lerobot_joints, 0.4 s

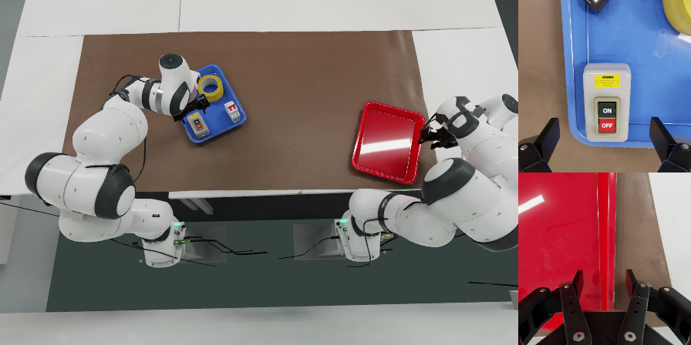R joints -15 -19 -33 -150 -1 129 -25, 288 -671 82, 5 19 -98, -32 -93 -19, 55. L joints -7 -13 -17 -142 -4 130 -45, 420 264 101, -2 1 -100, 46 -89 -2, 88. Camera -157 2 1181, 30 0 -96, -2 -100 -1
{"right_j1.pos": -14.7, "right_j2.pos": -19.2, "right_j3.pos": -33.4, "right_j4.pos": -150.3, "right_j5.pos": -1.0, "right_j6.pos": 128.5, "right_j7.pos": -25.3, "right_grip.pos": 63, "left_j1.pos": -7.3, "left_j2.pos": -13.1, "left_j3.pos": -17.0, "left_j4.pos": -141.9, "left_j5.pos": -4.0, "left_j6.pos": 129.9, "left_j7.pos": -44.5, "left_grip.pos": 100}

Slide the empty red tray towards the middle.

{"right_j1.pos": -14.7, "right_j2.pos": -18.7, "right_j3.pos": -33.8, "right_j4.pos": -150.4, "right_j5.pos": -0.8, "right_j6.pos": 129.0, "right_j7.pos": -25.7, "right_grip.pos": 64, "left_j1.pos": -7.9, "left_j2.pos": -14.7, "left_j3.pos": -17.5, "left_j4.pos": -143.7, "left_j5.pos": -4.9, "left_j6.pos": 131.3, "left_j7.pos": -45.9, "left_grip.pos": 100}
